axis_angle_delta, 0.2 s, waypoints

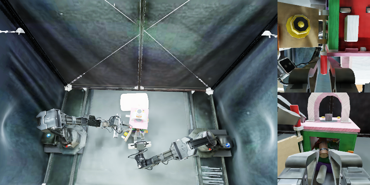R 50 -1 108, 99 13 -11, 13 -99 0, 17. L 59 46 170, -7 -98 -17, 100 -8 0, 9. Camera -212 12 1254, 44 -1 -90, 2 -100 2

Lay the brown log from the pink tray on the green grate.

right position: 0.2 0.2 0.6; rotation: 0.99 -0.08 -0.08 0.9; gripper: 0.0
left gripper: 0.0
